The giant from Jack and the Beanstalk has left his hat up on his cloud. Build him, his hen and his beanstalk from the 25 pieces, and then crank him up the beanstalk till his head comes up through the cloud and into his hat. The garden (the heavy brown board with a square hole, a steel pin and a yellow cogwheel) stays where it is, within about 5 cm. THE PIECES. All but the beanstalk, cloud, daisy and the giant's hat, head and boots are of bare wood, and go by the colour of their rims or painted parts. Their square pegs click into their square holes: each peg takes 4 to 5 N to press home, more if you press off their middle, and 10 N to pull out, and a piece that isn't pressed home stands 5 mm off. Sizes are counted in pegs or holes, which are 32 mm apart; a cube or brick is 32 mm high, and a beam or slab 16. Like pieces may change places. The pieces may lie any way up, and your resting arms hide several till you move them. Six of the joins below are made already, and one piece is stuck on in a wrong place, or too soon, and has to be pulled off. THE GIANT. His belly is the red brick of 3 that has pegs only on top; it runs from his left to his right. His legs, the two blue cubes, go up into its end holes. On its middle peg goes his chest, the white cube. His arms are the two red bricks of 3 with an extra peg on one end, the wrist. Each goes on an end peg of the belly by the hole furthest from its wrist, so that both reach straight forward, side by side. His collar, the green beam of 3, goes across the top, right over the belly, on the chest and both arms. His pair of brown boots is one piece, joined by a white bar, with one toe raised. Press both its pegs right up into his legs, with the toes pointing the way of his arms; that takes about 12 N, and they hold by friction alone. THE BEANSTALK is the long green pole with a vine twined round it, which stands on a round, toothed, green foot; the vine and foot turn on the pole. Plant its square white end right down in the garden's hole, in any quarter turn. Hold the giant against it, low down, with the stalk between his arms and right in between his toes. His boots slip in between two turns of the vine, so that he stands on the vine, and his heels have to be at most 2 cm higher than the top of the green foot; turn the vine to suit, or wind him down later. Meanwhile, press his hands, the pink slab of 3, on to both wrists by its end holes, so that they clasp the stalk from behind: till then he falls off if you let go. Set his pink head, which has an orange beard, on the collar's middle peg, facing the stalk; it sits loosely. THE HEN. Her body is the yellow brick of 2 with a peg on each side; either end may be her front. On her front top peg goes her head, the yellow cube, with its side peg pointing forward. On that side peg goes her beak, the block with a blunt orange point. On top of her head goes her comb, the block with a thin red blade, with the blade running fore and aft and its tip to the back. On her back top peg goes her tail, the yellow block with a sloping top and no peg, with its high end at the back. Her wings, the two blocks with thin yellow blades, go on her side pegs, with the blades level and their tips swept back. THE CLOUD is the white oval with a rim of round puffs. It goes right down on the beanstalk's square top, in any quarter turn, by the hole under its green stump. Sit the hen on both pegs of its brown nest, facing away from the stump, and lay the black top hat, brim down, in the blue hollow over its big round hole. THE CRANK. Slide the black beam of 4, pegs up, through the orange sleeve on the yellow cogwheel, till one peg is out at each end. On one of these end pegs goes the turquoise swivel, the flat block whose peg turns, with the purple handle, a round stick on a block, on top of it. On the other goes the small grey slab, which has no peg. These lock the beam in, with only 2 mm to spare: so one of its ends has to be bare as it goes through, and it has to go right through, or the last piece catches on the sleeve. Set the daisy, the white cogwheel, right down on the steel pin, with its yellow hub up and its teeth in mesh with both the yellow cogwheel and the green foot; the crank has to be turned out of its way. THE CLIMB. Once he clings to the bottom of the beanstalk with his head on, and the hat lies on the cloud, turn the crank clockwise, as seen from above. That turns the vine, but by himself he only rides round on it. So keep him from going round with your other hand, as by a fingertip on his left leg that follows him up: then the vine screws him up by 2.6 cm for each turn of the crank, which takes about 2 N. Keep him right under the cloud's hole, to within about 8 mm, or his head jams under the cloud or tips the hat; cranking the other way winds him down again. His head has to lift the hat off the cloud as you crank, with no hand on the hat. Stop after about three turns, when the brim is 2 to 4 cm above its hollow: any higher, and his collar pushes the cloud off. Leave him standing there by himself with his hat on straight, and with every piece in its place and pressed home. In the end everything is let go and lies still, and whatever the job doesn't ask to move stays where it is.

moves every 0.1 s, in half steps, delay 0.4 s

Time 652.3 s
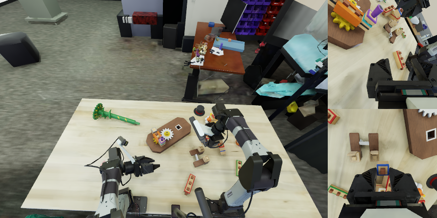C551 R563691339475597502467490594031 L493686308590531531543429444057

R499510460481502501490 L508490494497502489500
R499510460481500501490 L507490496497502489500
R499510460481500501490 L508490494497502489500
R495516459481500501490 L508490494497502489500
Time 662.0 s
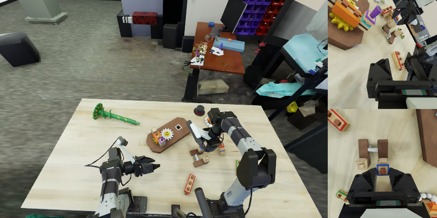C551 R561698333476597490468502595031 L494685308591529530542429444057

L503494497498500493500
L505494495496500493500
L505494495496500493500
L504494495498500493500
L504494495498500493500
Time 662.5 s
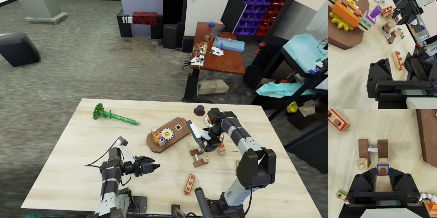C551 R561698333476597490468502595031 L494685308591529530542428444057

L505496495498500493500
L505496497498500493500
L505496495498500493500
L504496495496502493500
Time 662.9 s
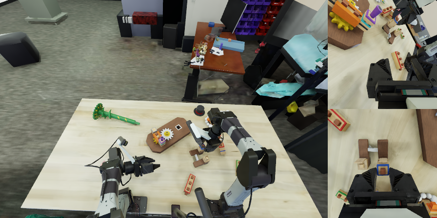C551 R561698333476597490468502595031 L494685308591529530542428444057

L504496495496502493500
R503514497 L505496495496502493500
R505526495503502497490 L505492497498500493500
R510532493502500494490 L503492497500500494500
R517534492500500492490 L503492497498500493500
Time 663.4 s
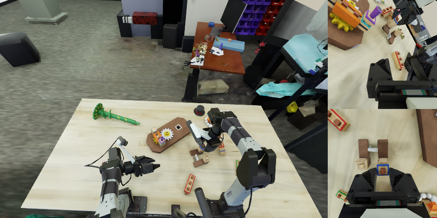C551 R561698333476597490468502595031 L494685308591529530542429444057

R521532491497500489490 L505494497498500493500
R524538490493500488490 L505494497498500493500
R522538489493500488490 L503492497498500493500
R525542486492500485490 L504494495498500493500
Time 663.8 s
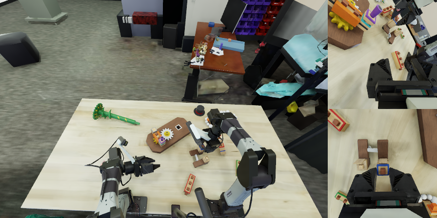C551 R561699333476597491468501595031 L494686308591529530541428444057

R527548485490500485490 L505494495498500493500
R527548485490500485490 L505494497498500493500
R528554481488500484490 L503494497498500493500
R527558477485500486490 L504496495496500493500
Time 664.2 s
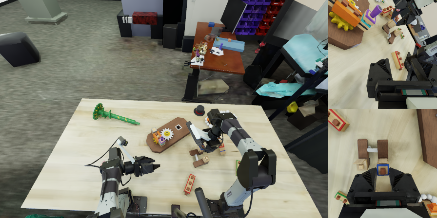C551 R561699333476597491468501595031 L494685308591529530541428444057

R527558477485500486490 L505496495496500493500
R527558477485500486490 L505496497498500493500
R527558477485500486490 L503496497496500493500
R527558477485500486490 L504496495496500493500
R527558477485500486490 L505496495496500493500
R527558477485500486490 L505496497498500493500
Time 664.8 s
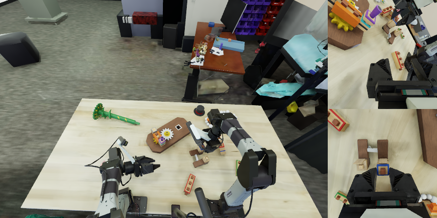C551 R561699333476597491468501595031 L494685308591529530542429444057

R527558477485500486490 L503496497498500493500
R527558477485500486490 L504496495496500493500
R527558477485500486490 L505496495496500493500
R527558477485500486490 L505496497498500493500
R527558477483500485490 L503496497498500493500
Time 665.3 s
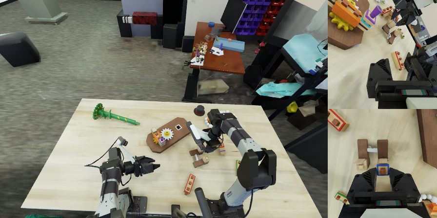C551 R561699333476597491468501595031 L494685308591529530542428444057

R527558477483500485490 L504496495498502493500
R527558477483500485490 L505496495496502493500
R527558477483500485490 L505496495498500493500
R527558477483500485490 L503494497498500493500
R527558477483500485490 L504494495498500493500
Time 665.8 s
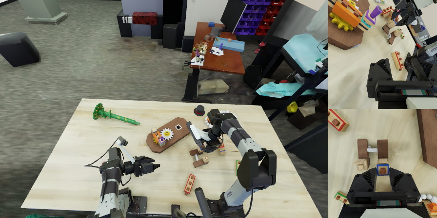C551 R561699333476597491468501595031 L494685308591529530542429444057

R527558477483500485490 L505496495496500493500
R527558477483500485490 L505496497496500493500
R527558477483500485490 L503496497496500493500
R527558477483500485490 L504496495496500493500
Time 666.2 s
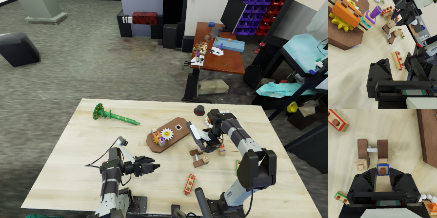C551 R561699333476597491468501595031 L494685308591529530542429443057

R527558477483500485490 L505496495496500493500
R527558477483500485490 L505496497498500493500
R527558477483500485490 L505496495498500493500
R527558477483500485490 L504496495496500493500
